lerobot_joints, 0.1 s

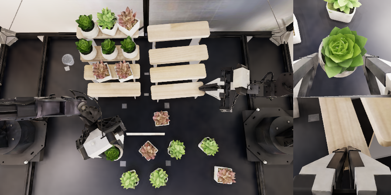R joints -63 2 71 115 52 -163, 168 -209 67, 11 86 -49, 99 -13 -1, 0. L joints 15 6 42 -63 49 119, -52 107 83, -61 -36 -71, -53 84 3, 52. Camera -4 -4 713, 21 0 -98, 0 -100 0
{"right_j1.pos": -62.7, "right_j2.pos": 2.5, "right_j3.pos": 71.2, "right_j4.pos": 115.4, "right_j5.pos": 51.9, "right_j6.pos": -162.6, "right_grip.pos": 0, "left_j1.pos": 14.5, "left_j2.pos": 6.2, "left_j3.pos": 41.8, "left_j4.pos": -63.4, "left_j5.pos": 49.1, "left_j6.pos": 118.6, "left_grip.pos": 89}

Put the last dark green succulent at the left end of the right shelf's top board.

{"right_j1.pos": -62.5, "right_j2.pos": 2.7, "right_j3.pos": 71.3, "right_j4.pos": 114.9, "right_j5.pos": 50.9, "right_j6.pos": -162.3, "right_grip.pos": 0, "left_j1.pos": 16.1, "left_j2.pos": -3.3, "left_j3.pos": 40.8, "left_j4.pos": -60.4, "left_j5.pos": 40.8, "left_j6.pos": 97.3, "left_grip.pos": 49}
